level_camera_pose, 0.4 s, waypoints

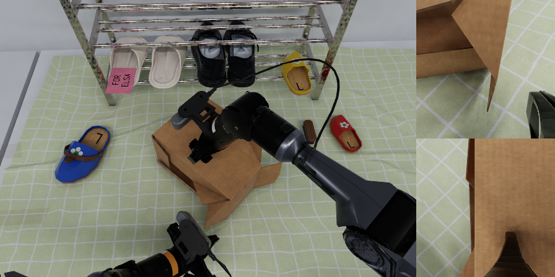R -8 615 377, -30 92 27, 67 0 74, 50. L 10 721 190, 64 59 49, 61 -1 -79, 0. Camera 777, 0 84 54, 100 0 0
R498654344470592527567500574050 L503680298564559549561499421000

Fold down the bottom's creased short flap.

R500660342476595520567501575050 L501680311558558557571499430000
